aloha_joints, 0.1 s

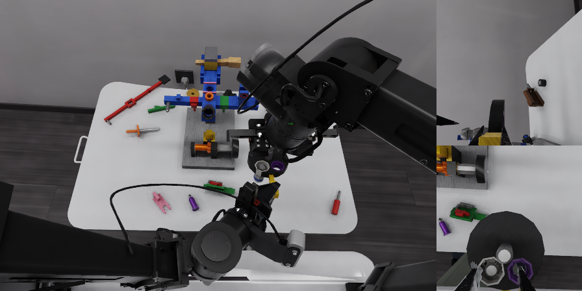R joints 46 88 84 -74 11 42, 244 -108 255, 25 2 -97, 4 -100 -1, 28. L joints -80 99 38 49 -36 73, 176 -114 217, 70 -69 -20, -28 -1 -96, 13. Camera 0 -1 700, 48 -2 -88, 1 -100 3
[-1.400, 1.735, 0.667, 0.861, -0.633, 1.283, 0.15, 0.804, 1.543, 1.471, -1.298, 0.193, 0.739, 0.32]

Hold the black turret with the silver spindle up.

[-1.450, 1.724, 0.713, 0.737, -0.710, 1.219, 0.00, 0.816, 1.539, 1.539, -1.385, 0.197, 0.762, 0.34]
